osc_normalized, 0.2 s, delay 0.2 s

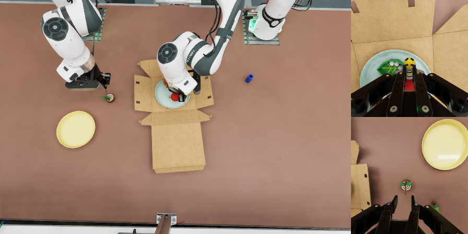R 432 -317 132, 1 0 -100, 5 -100 0, 36. L 434 63 57, -3 20 -98, 100 1 -3, 13. Camera 838 29 927, -32 -1 -95, -2 100 0

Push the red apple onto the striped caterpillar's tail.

[0.001, -0.002, 0.002, 0.000, 0.000, 0.000, 0.20, 0.004, -0.005, -0.002, 0.033, -0.001, 0.004, 1.00]
